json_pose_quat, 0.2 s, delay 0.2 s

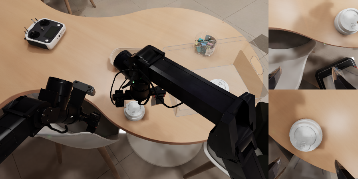R 353 18 86, 7 7 -99, 11 -99 -6, 87. L 307 199 102, 40 -19 -90, -43 -90 0, 87. Camera 2 2 699, 56 4 -83, 1 -100 -5
{"right": {"position": [0.353, 0.018, 0.086], "rotation": [0.033, -0.997, -0.055, -0.038], "gripper": 0.087}, "left": {"position": [0.307, 0.199, 0.102], "rotation": [0.050, 0.950, -0.214, 0.223], "gripper": 0.087}}

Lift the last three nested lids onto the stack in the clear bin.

{"right": {"position": [0.363, 0.029, 0.076], "rotation": [0.032, -0.997, -0.066, -0.037], "gripper": 0.088}, "left": {"position": [0.305, 0.199, 0.101], "rotation": [0.051, 0.950, -0.215, 0.221], "gripper": 0.088}}
